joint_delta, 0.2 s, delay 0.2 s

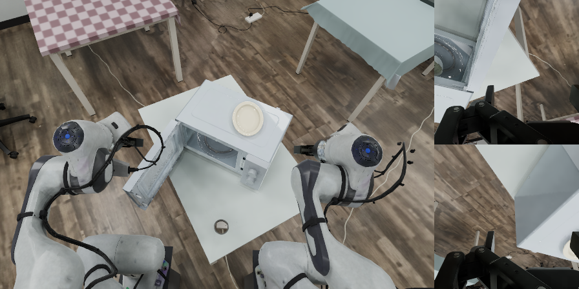R joints -3 -62 -8 -160 -4 127 -8, 353 -331 390, 48 -1 -88, 1 100 -1, 88. L joints 1 -62 8 -160 4 126 5, 354 318 393, 48 -2 -88, 3 100 0, 88. Camera -95 -8 1177, 50 1 -86, 4 -100 2

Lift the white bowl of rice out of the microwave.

R556506554506503482485500
